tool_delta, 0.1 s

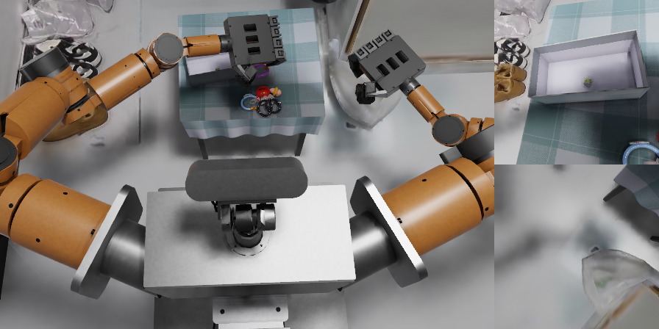R 323 1155 681, -8 99 8, -5 7 -100, 34, tips -96 -77 146, -93 -111 149, -68 -127 147, -37 -90 43, -19 -109 35. L 21 1147 720, -21 97 13, 62 3 78, 53, tips -94 72 151, -109 132 152, -79 143 152, -37 90 43, -19 109 34. Camera 1279, -1 94 34, 100 1 0

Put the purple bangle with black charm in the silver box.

R500500500500500500499t500500500i500500500m500500500r500500500l500500500 L525499517498508505498t500500500i500500500r500500500l500500500
